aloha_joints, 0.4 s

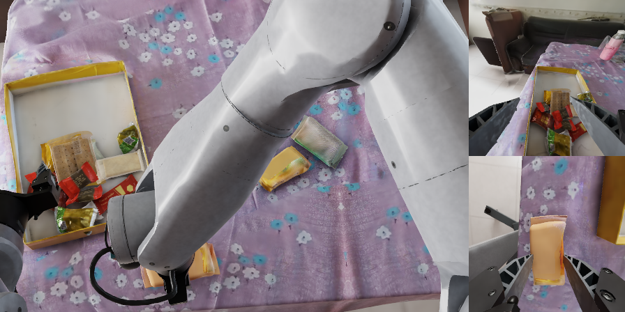R joints 12 -87 -45 -108 123 39 -22, 256 26 47, 0 0 -100, 96 -27 0, 42. L joints 98 -56 -82 -126 -52 51 28, 452 186 168, 80 -15 -58, -16 -99 4, 83. Camera 100 2 825, 34 -17 -93, -44 -90 0
[1.707, -0.983, -1.427, -2.205, -0.916, 0.888, 0.488, 1.00, 0.218, -1.525, -0.782, -1.878, 2.153, 0.685, -0.388, 0.51]

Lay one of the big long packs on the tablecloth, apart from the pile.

[1.707, -0.983, -1.427, -2.205, -0.916, 0.888, 0.488, 1.00, 0.202, -1.558, -0.812, -1.854, 2.146, 0.655, -0.372, 0.45]
